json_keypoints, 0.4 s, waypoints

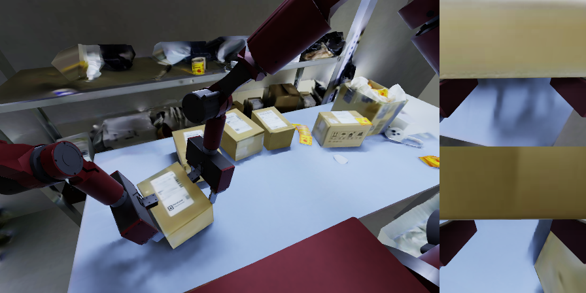R 431 -99 70, -8 23 -97, 96 28 -1, 92. L 386 58 67, 6 -24 -97, -96 -28 1, 92. Base. Head -22 42. Camera 90 -22 556, 69 -27 -67, -37 -93 0
{"right": {"points": [440.9, -126.6, 186.0, 377.8, -114.2, 70.3, 485.2, -83.3, 69.1]}, "left": {"points": [378.7, 86.9, 183.6, 332.4, 43.0, 67.6, 439.9, 74.0, 67.0]}, "base": [0.0, 0.0, 0.000], "head": [-0.380, 0.734]}

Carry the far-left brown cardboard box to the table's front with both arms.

{"right": {"points": [440.5, -125.9, 205.0, 377.6, -113.8, 89.2, 484.8, -82.9, 87.9]}, "left": {"points": [378.7, 86.7, 202.3, 332.5, 43.2, 86.2, 439.7, 73.8, 85.5]}}
